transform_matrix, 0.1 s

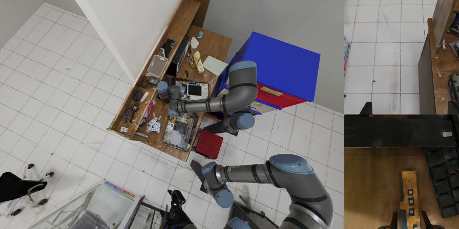R 649 -230 31, -1 0 -100, -100 0 1, 29. L 375 331 440, 50 1 -86, 0 -100 -1, 88. Camera 459 65 1020, 8 -20 -98, -92 -39 1
right matrix: 0.004 -1.000 -0.007 0.649 -1.000 -0.004 0.002 -0.230 -0.003 0.007 -1.000 0.031; gripper: 0.029
left matrix: 0.865 0.004 0.502 0.375 -0.001 -1.000 0.010 0.331 0.502 -0.009 -0.865 0.440; gripper: 0.088

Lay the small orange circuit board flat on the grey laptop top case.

right matrix: 0.005 -1.000 -0.008 0.648 -1.000 -0.005 0.002 -0.230 -0.002 0.008 -1.000 0.024; gripper: 0.030
